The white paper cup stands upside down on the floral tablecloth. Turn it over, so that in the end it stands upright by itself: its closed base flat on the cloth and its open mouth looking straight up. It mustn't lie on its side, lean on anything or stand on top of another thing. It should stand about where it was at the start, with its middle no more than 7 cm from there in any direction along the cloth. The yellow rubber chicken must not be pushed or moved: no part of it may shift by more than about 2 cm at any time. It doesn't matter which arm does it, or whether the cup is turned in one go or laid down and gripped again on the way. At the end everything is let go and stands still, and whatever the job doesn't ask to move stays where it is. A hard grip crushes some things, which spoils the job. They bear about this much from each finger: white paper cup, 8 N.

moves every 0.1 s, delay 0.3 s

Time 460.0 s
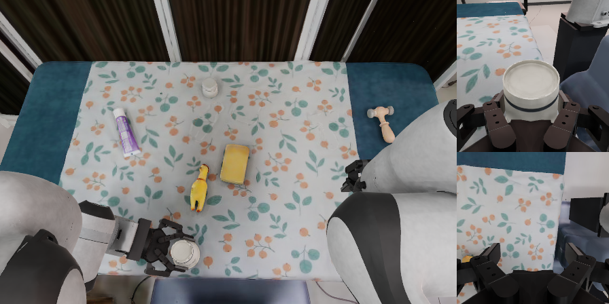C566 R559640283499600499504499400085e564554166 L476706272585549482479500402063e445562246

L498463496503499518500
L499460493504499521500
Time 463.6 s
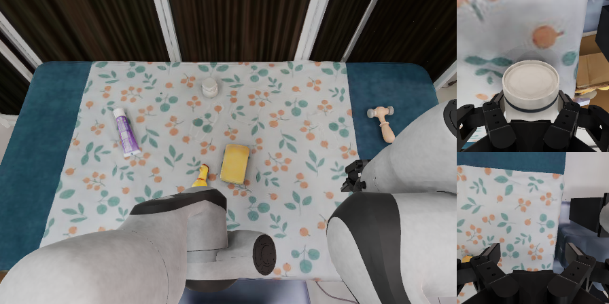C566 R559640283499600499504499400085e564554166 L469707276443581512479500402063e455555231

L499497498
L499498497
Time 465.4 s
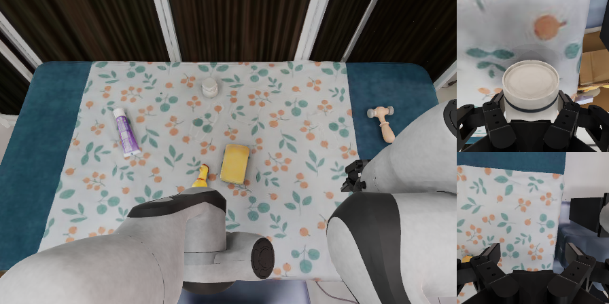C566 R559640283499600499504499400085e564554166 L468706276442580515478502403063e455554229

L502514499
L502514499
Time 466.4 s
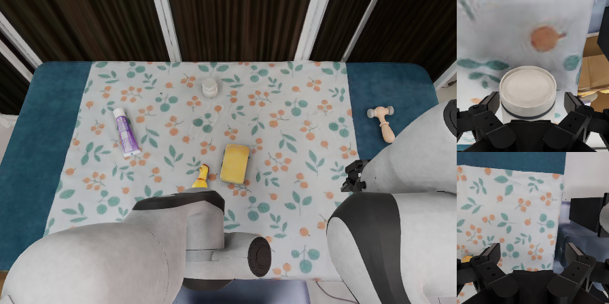C566 R559640283499600499504499400085e564554166 L468711275443582512480501402085e456557233

L491483497495501479500
L484477496494501476500
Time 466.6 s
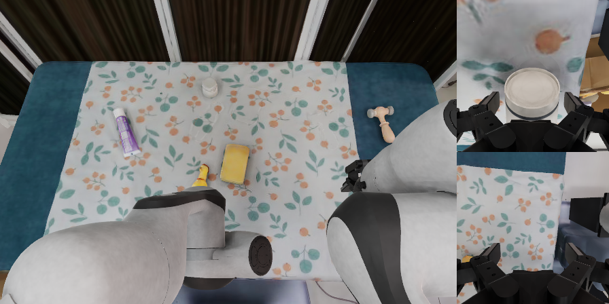C566 R559640283499600499504499400085e564554166 L469711276445582513480501402085e456557234

L478471495494500474500
L477470494495500474500
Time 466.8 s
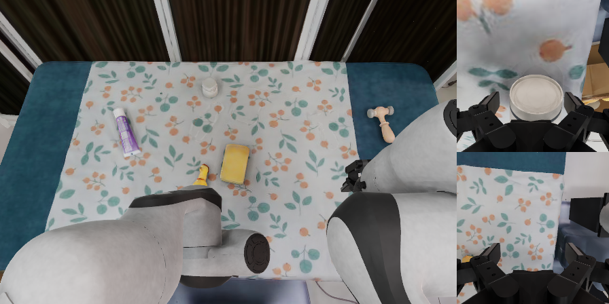C566 R559640283499600499504499400085e564554166 L472712277451587512480502402085e454556233

L477471493497501474500
L478477493498501475500
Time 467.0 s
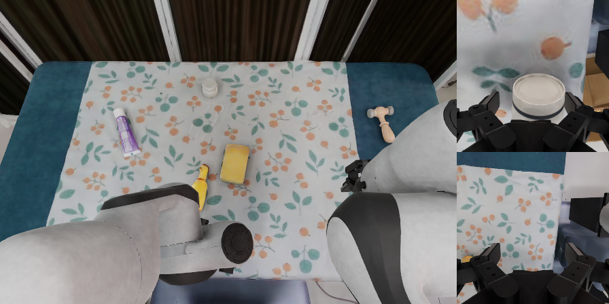C566 R559640283499600499504499400085e564554166 L471711277463593507480500402085e451554230

L478482494498502475500
L481490495499502476500
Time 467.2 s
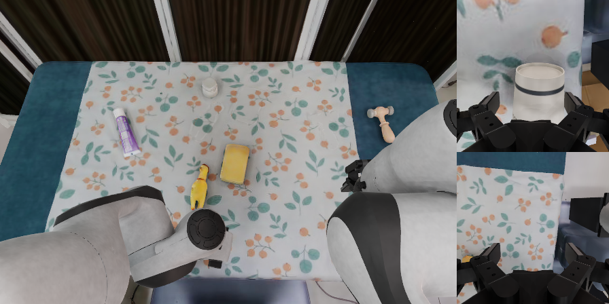C566 R559640283499600499504499400085e564554166 L470709278474596503481498402085e448552227

L485495495499502478500
L490498496499502479500
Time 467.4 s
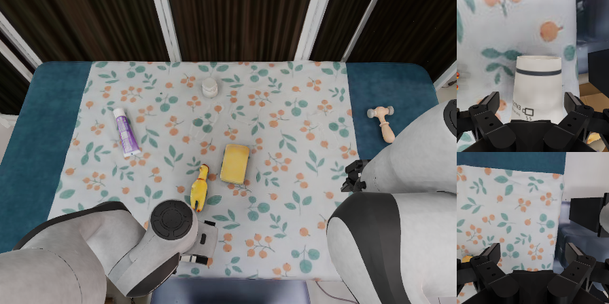C566 R559640283499600499504499400085e564554166 L467706278490600500481498402085e445550221

L494501496499502479500
L496503496499502480500
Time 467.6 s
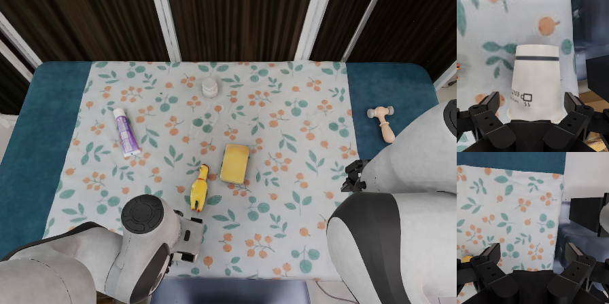C566 R559640283499600499504499400085e564554166 L465706278498600498481497402085e445549219

L500506498498502481500
L503505501498502485500
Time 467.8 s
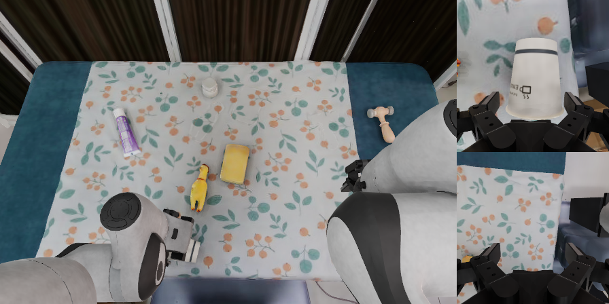C566 R559640283499600499504499400085e564554166 L463706278510599496481498402085e445549219

L503504503499501490500
L502502503500501494500
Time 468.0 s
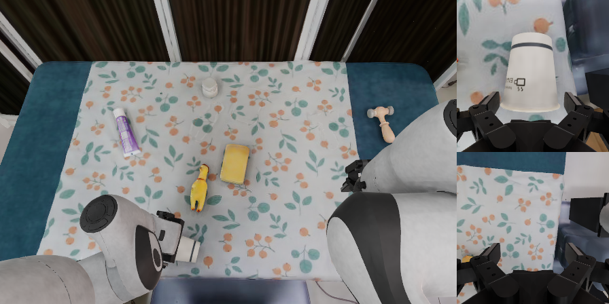C566 R559640283499600499504499400085e564554166 L462706277520598495481499402085e445550220

L502501502501501496500
L502499500501501496500
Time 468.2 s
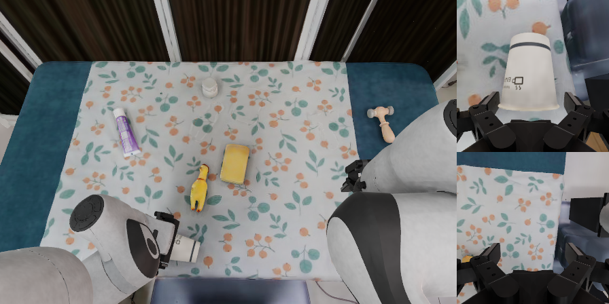C566 R559640283499600499504499400085e564554166 L462707276525597494480499402085e444550221

L501499500501500496500
L501499500501501497500
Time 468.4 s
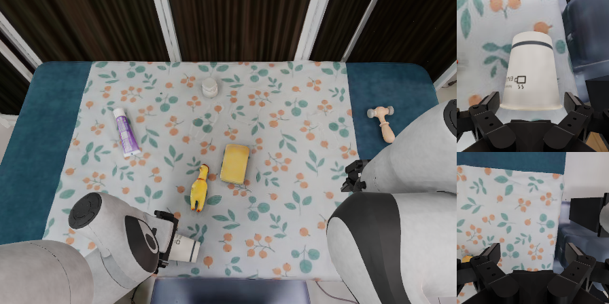C566 R559640283499600499504499400085e564554166 L463708277527596493480499402085e444550223

hold
hold
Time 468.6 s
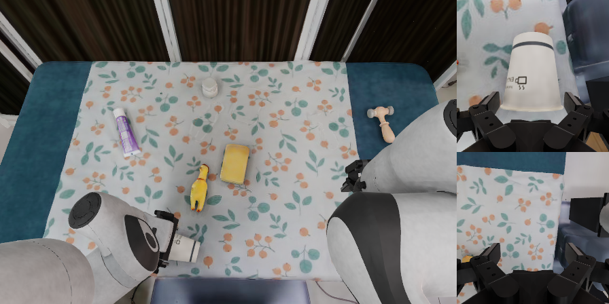C566 R559640283499600499504499400085e564554166 L463708277528596493480499402085e444551223

hold
hold
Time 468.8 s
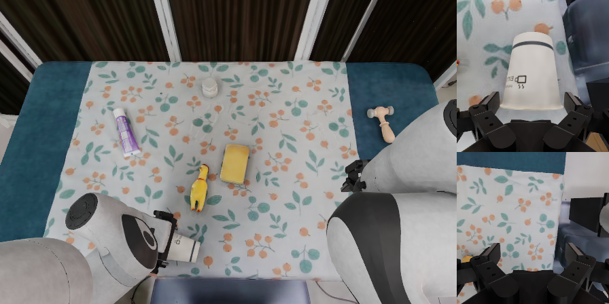C566 R559640283499600499504499400085e564554166 L463708277530595494480500402085e444551223

hold
hold
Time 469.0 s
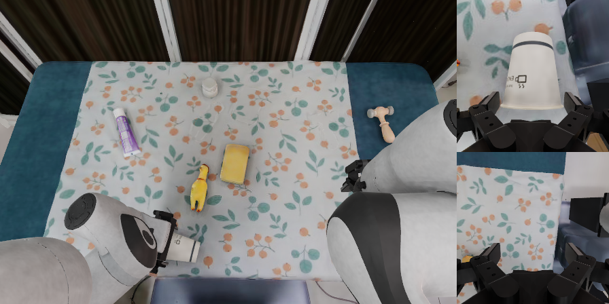C566 R559640283499600499504499400085e564554166 L463708277530595494480500402085e444551223

hold
hold
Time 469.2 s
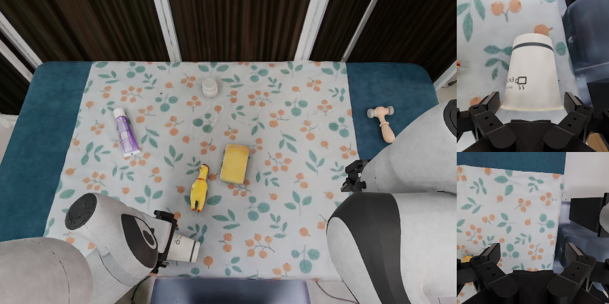C566 R559640283499600499504499400085e564554166 L463708277530595494479500402085e444551223

L496499500
L493498501
L493498501500500500495
L495499501500501500495
L497499500500501500485
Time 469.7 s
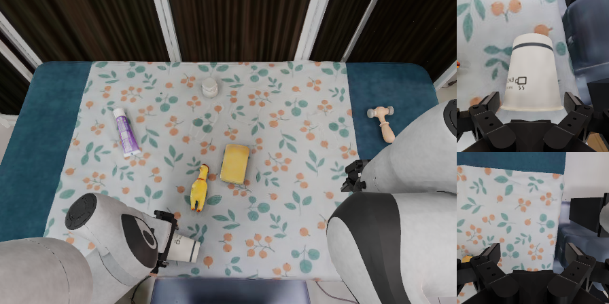C566 R559640283499600499504499400085e564554166 L463708277530595494479500402085e444551223

L498499500500501500490
L498499500500501500491
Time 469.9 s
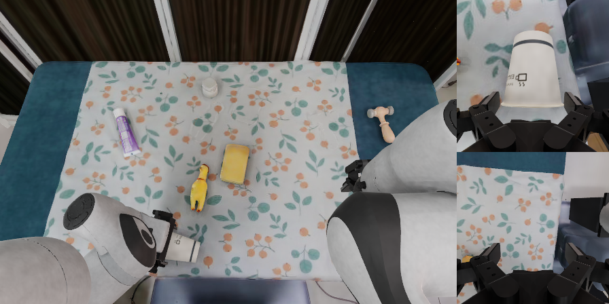C566 R559640283499600499504499400085e564554166 L462708278530595494480500402085e444551223

hold
hold
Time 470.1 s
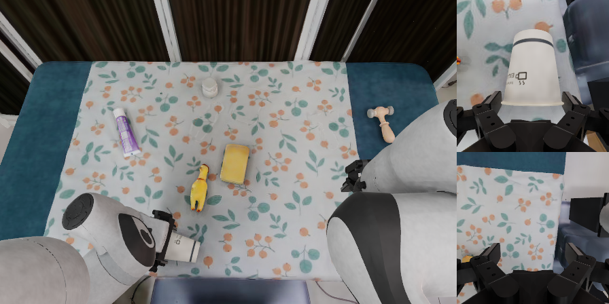C566 R559640283499600499504499400085e564554166 L462708278530595494479501402075e444551223

hold
hold
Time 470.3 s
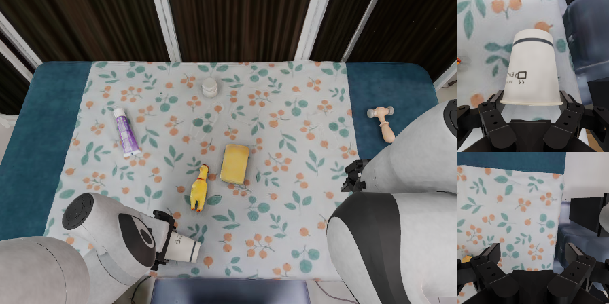C566 R559640283499600499504499400085e564554166 L462708278530595494479501402070e444551223

hold
hold
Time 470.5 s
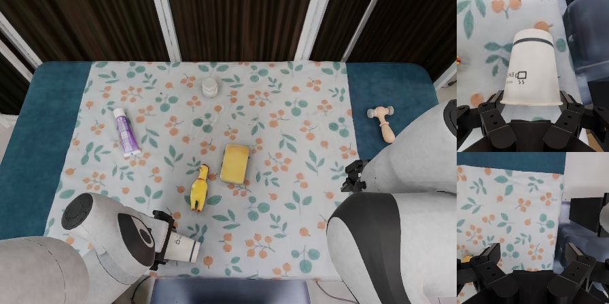C566 R559640283499600499504499400085e564554166 L462708278531595494479501402070e444551223

hold
L501493499
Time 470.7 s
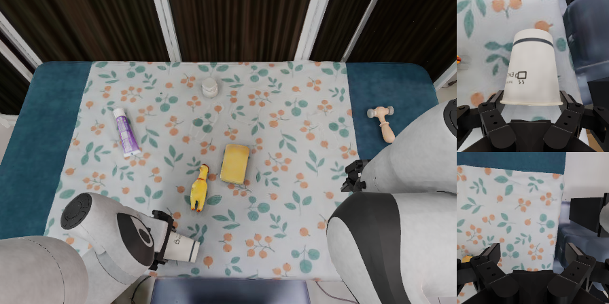C566 R559640283499600499504499400085e564554166 L461708278531595494479501402070e443551223

L501487499
L501487499
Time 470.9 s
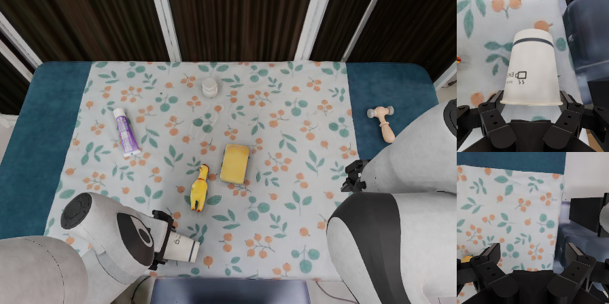C566 R559640283499600499504499400085e564554166 L461708278531595494479501402070e443551223

L501488500
L501490499
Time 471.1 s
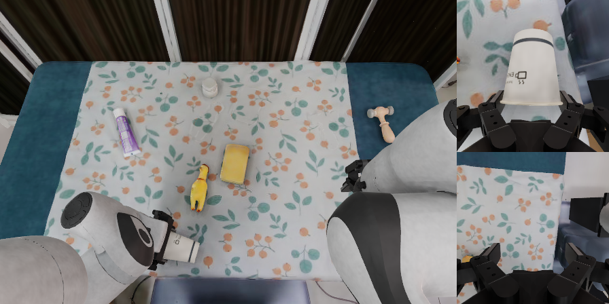C566 R559640283499600499504499400085e564554166 L461708278530595493477500403070e443550223

L501493497500497501500
L501494496499497501500
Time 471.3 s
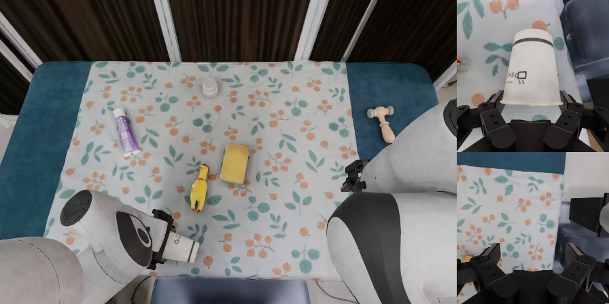C566 R559640283499600499504499400085e564554166 L461707278530595493476500403070e443550223

L501495496499497501500
L501495496
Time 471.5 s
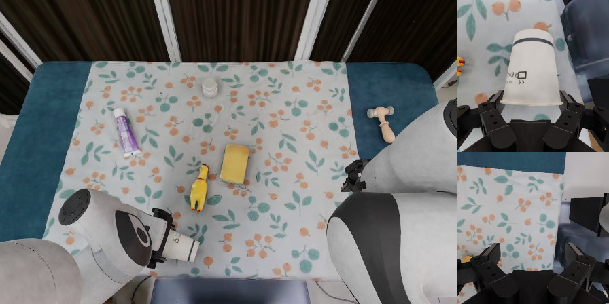C566 R559640283499600499504499400085e564554166 L461706279531595493476501403070e443550221

L500496496
L500498496
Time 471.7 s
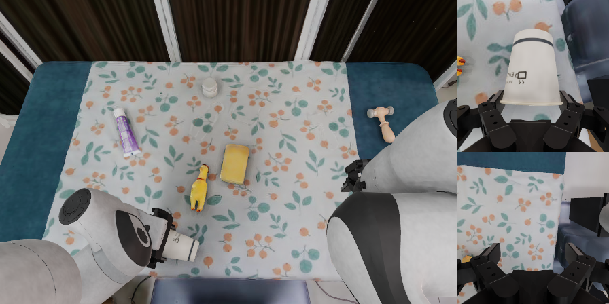C566 R559640283499600499504499400085e564554166 L461706279530595493477500403070e443550221

L500499497
L501500498
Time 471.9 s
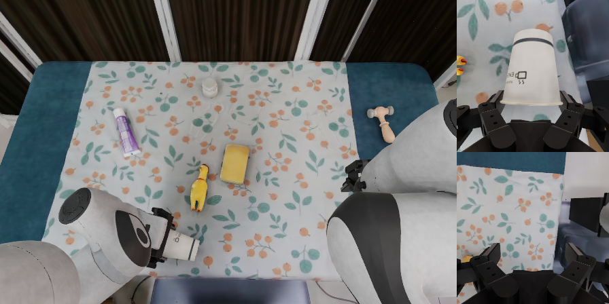C566 R559640283499600499504499400085e564554166 L461705279530595493478500402070e443550220

hold
L502501500
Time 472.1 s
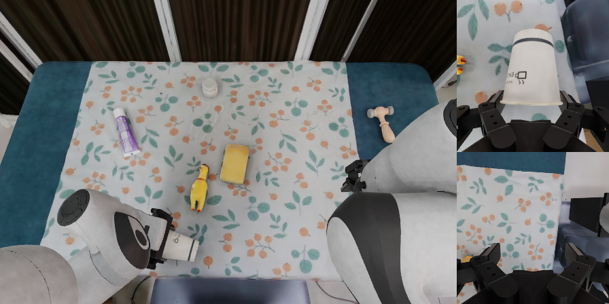C566 R559640283499600499504499400085e564554166 L461704278530595493479500402070e443549219

L502501501
hold
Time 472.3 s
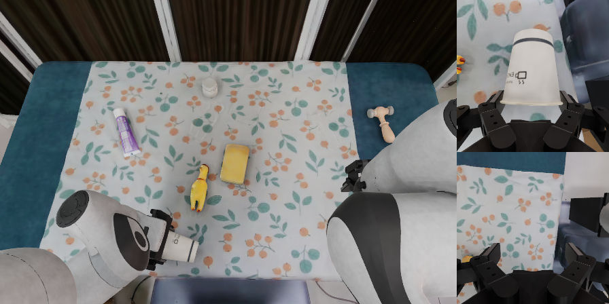C566 R559640283499600499504499400085e564554166 L461704277530595494479500402070e442549219

hold
hold
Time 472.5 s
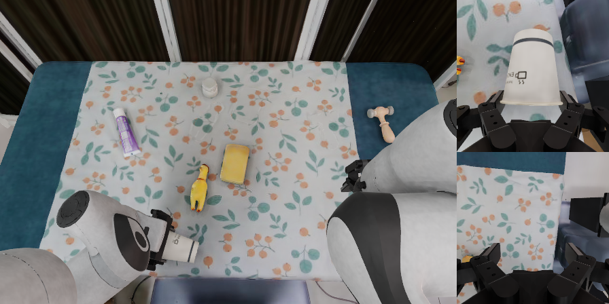C566 R559640283499600499504499400085e564554166 L461704277530595493479500402070e443549219

hold
hold
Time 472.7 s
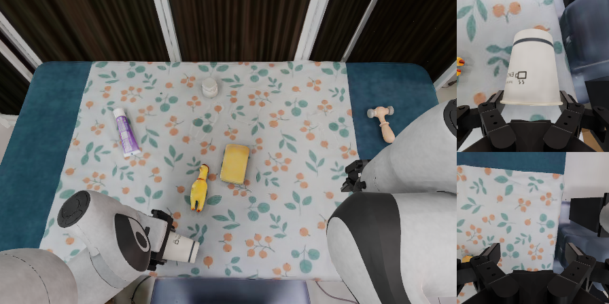C566 R559640283499600499504499400085e564554166 L462704277530595493479500402070e443549219

hold
L500493501501500503500
L500485501502500505500
L500478502503500510500
L500472500505500514500
L500470498507499519500
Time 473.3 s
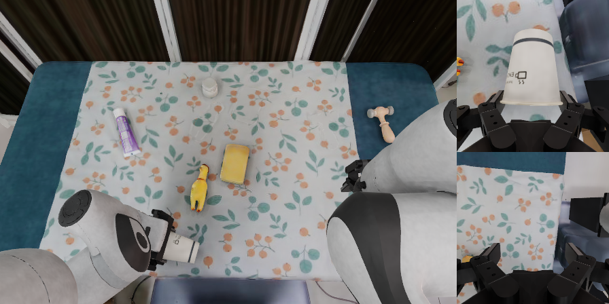C566 R559640283499600499504499400085e564554166 L462704277529595493478499402070e443549218

L499470496509499522500
L497474496509499524500
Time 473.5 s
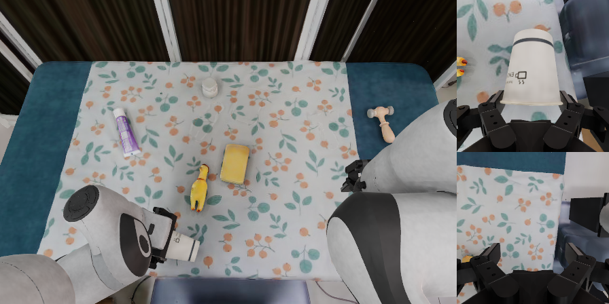C566 R559640283499600499504499400085e564554166 L462702278525596492478498402070e443549216

L494477496509499525500
L492482496508499525500
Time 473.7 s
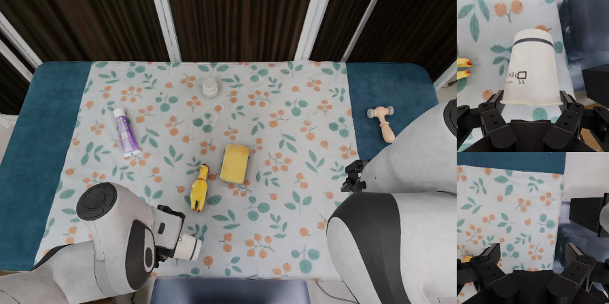C566 R559640283499600499504499400085e564554166 L463697278513599495478498403070e443547209

L492485497507499526500
L494487498506499526500
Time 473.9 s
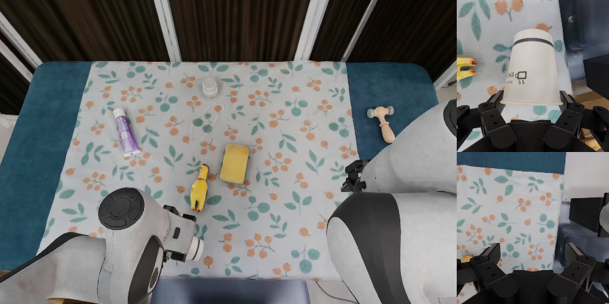C566 R559640283499600499504499400085e564554166 L464694278503600499478499402070e444547204

L496488501506499527500
L500489504506499526500
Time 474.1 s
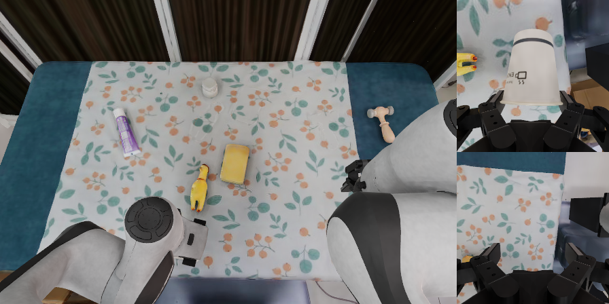C566 R559640283499600499504499400085e564554166 L465691277487599504478501402070e447547197

L503491506506500526500
L505495505505500525500
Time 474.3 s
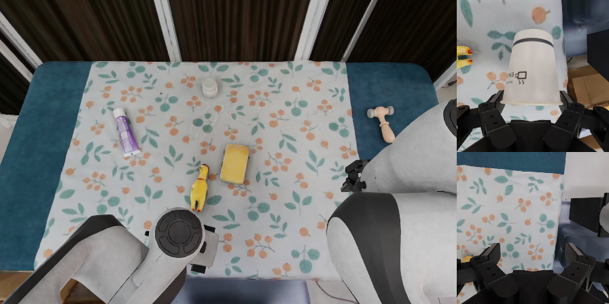C566 R559640283499600499504499400085e564554166 L464690276472596508478502402070e450547194

L509500504504499524500
L514507502502498523500
